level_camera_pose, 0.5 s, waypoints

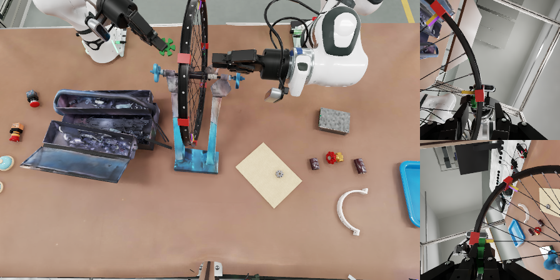R -136 542 452, 75 24 -61, -6 95 31, 10. L 10 531 396, -100 -1 9, -2 -94 -35, 38. Camera 1062, -1 94 33, 100 1 0
R466635363575524439494595531010 L502633349400499509498406465038

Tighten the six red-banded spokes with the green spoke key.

R466635363576524439494595531000 L500629377401501510499400501038
